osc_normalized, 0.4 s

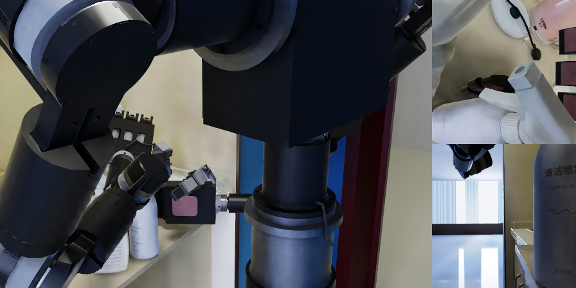R 470 -62 122, 20 63 75, 31 69 -66, 100, tips -33 87 166, 24 194 215, 20 221 190, 20 239 159. L 498 -22 210, -6 -91 -42, -100 7 0, 61, tips -25 -97 158, -22 -159 171, -29 -182 148, -28 -201 120. Base. Camera -516 817 757, 64 -69 -34, -73 -68 0

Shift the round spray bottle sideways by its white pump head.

[0.000, 0.000, 0.000, 0.000, 0.000, 0.000, -0.71, 0.000, 0.000, 0.000, 0.000, 0.000, 0.000, 0.000, 0.000, 0.000, 0.000, 0.000, 0.000, 0.006, 0.001, -0.008, 0.000, 0.000, 0.000, 0.72, 0.019, -0.013, -0.025, -0.053, 0.181, -0.146, -0.068, 0.301, -0.228, -0.071, 0.304, -0.214, 0.000, 0.000, 0.000]
